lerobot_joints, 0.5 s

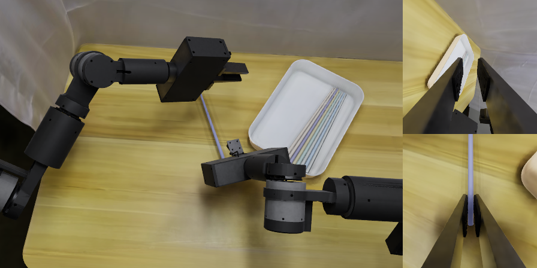R joints 156 -94 4 89 45 -80 -106, 397 -25 34, 34 26 -90, 34 -93 -14, 7. L joints 21 89 126 46 -79 -60 140, 558 -34 170, 35 -82 -45, 12 -43 89, 19. Camera 91 14 857, 42 3 -91, 7 -100 0
{"right_j1.pos": 156.3, "right_j2.pos": -93.7, "right_j3.pos": 3.6, "right_j4.pos": 89.5, "right_j5.pos": 45.4, "right_j6.pos": -79.8, "right_j7.pos": -105.9, "right_grip.pos": 8, "left_j1.pos": 20.9, "left_j2.pos": 89.0, "left_j3.pos": 125.8, "left_j4.pos": 46.1, "left_j5.pos": -78.7, "left_j6.pos": -59.6, "left_j7.pos": 140.2, "left_grip.pos": 22}

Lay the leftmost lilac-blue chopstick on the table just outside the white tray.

{"right_j1.pos": 151.5, "right_j2.pos": -94.8, "right_j3.pos": 6.1, "right_j4.pos": 87.4, "right_j5.pos": 41.1, "right_j6.pos": -80.6, "right_j7.pos": -108.9, "right_grip.pos": 6, "left_j1.pos": 20.9, "left_j2.pos": 89.0, "left_j3.pos": 125.8, "left_j4.pos": 46.1, "left_j5.pos": -78.7, "left_j6.pos": -59.6, "left_j7.pos": 140.2, "left_grip.pos": 21}
